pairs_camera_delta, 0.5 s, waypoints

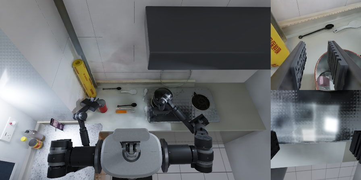R 242 228 1433, 11 46 88, 99 -9 -8, 80. L -367 86 1424, 35 -44 83, 91 36 -20, 25. Camera 1444, 2 -52 -85

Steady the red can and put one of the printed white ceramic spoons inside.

R: position x=-134 y=+32 z=+35 rotation rx=+21.3 ry=-5.8 rz=+5.6 | L: position x=+0 y=+0 z=+0 grip=-1
